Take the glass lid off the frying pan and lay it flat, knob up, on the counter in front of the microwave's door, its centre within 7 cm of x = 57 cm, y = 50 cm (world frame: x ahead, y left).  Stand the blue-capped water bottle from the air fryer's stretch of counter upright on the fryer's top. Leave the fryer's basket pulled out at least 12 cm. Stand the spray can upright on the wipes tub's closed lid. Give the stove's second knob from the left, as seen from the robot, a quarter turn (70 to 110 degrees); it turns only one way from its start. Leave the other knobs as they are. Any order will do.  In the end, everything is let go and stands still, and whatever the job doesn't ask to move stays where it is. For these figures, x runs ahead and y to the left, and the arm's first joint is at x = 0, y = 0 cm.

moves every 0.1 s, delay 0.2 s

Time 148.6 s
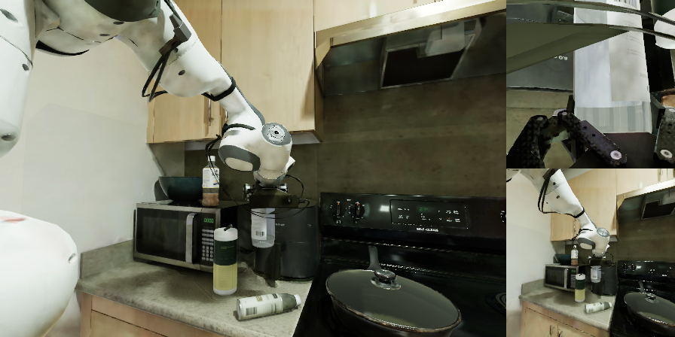C498 R507517454496554584400502495078e444442316

R492435494500515502490
R493444496500514502490
R494452497499514502490
R497456497499514502490
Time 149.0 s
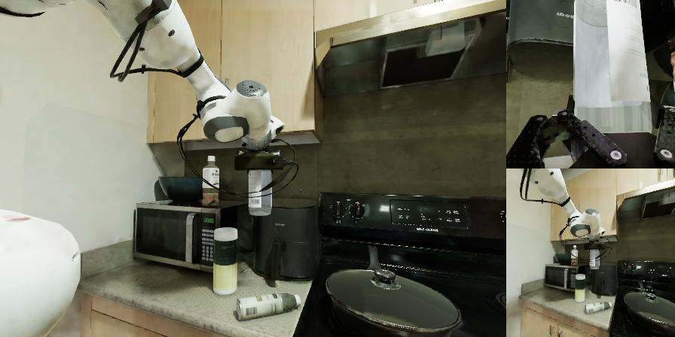C498 R505492453510553584401502511078e441439304

R500459497499514502490
R501461498499515502490
R503466500500515502490
R504471502500515502490
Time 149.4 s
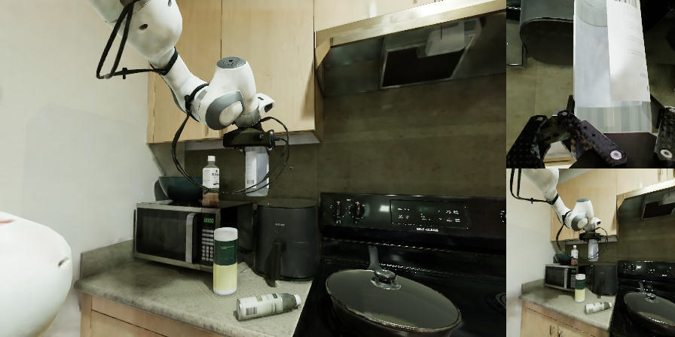C498 R503476453521553582403501524078e439438299

R506483505499515502490
R508491506498515502490
R511510509498515503490
R514525511498515503490
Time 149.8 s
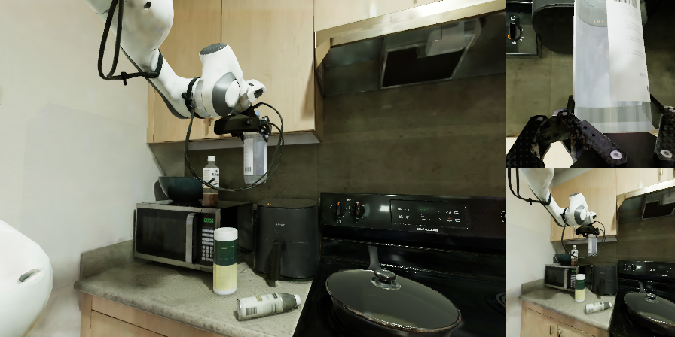C498 R502467453532552579407501537078e436438298

R519540518498515503490
R523549523498514502490
R529545531499512502490
R533536539501510502490
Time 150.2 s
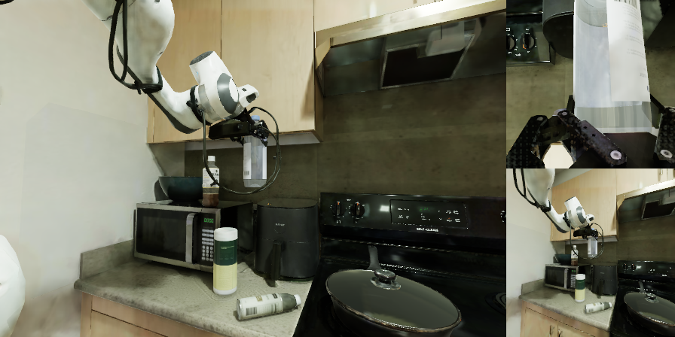C498 R503472455542554573413501549078e436438302

R532521538502507502490
R530511536502505501490
R523504526501503501490
R518501518
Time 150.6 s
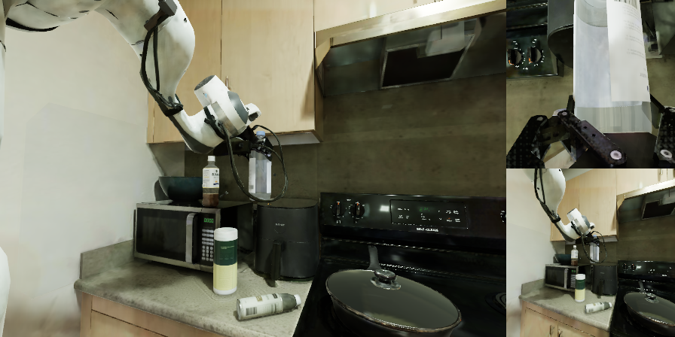C498 R508483462547555569417501556078e441440310

R513501511
R511502507
R510503505
R510504504
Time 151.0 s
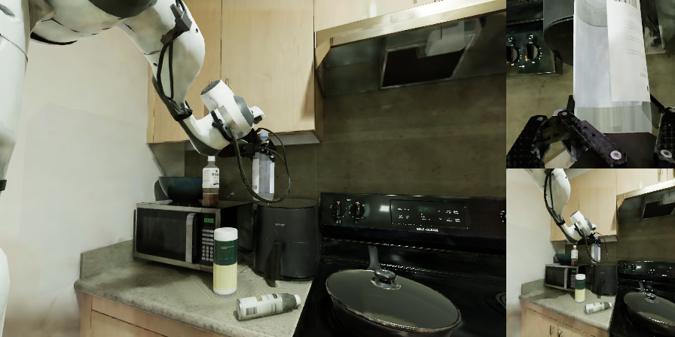C498 R511483467547554570417500556078e444442315

R510505503
R507504503
R504502502
hold
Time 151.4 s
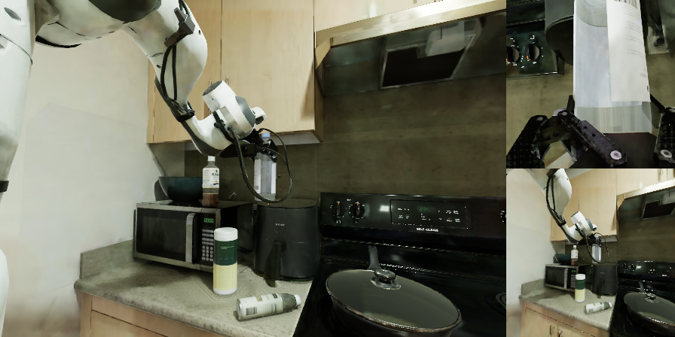C498 R513484467548554569418500557078e445442316

hold
R499499499
R499500498
R499500498
